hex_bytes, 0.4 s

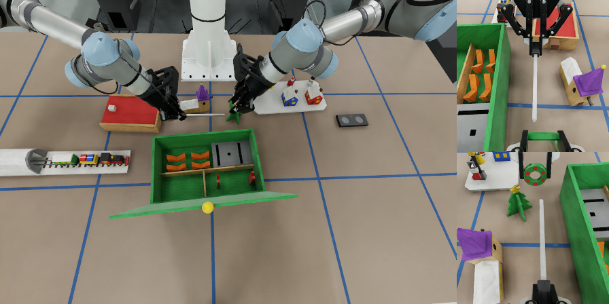R -138 606 417, 47 88 3, 5 0 -100, 17. L 43 569 438, -52 85 -3, -7 0 100, 39. Camera 707, 4 91 42, 100 -5 0

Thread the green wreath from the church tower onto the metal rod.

800800800800800800FFA7B27DC86E800800800FEE
